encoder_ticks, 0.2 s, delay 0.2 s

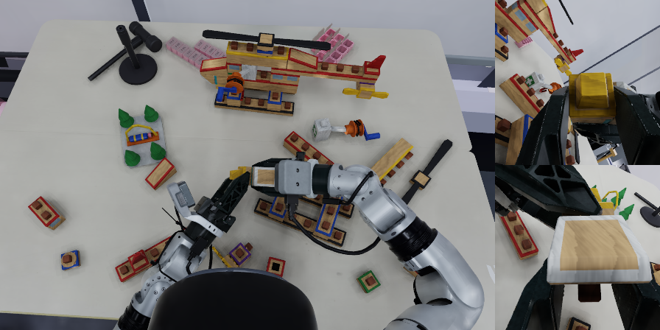R joints -45 -57 36 -12 33 11 44, 293 -21 149, 20 89 -40, 93 -4 38, 31. L joints -2 16 -21 -32 -73 11 7, 286 8 162, 81 -57 15, -40 -34 85, 31. Camera 63 -5 700, 42 1 -91, 1 -100 0
1537,1405,2453,1910,2420,2169,2552,31,2030,2235,1807,1688,1214,2174,2123,31

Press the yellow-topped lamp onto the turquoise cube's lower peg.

1509,1408,2455,1940,2433,2190,2589,0,2028,2233,1814,1685,1209,2167,2123,0
